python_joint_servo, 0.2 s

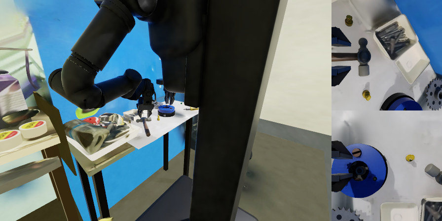R joints 75 -127 -33 -135 -55 47 0, 238 -228 85, 2 9 -100, 100 3 2, 26. L joints -15 40 -68 -129 74 47 66, 220 15 69, 44 -24 -86, -57 -82 -6, 35. Camera -402 537 393, 62 -70 -35, -75 -66 0
right.servo_j([1.304, -2.217, -0.579, -2.362, -0.953, 0.825, -0.005])
right.gripper.move(0.026)
left.servo_j([-0.269, 0.694, -1.190, -2.254, 1.292, 0.821, 1.149])
left.gripper.move(0.035)

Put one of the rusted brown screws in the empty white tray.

right.servo_j([1.328, -2.331, -0.605, -2.423, -1.005, 0.929, -0.065])
right.gripper.move(0.025)
left.gripper.move(0.036)
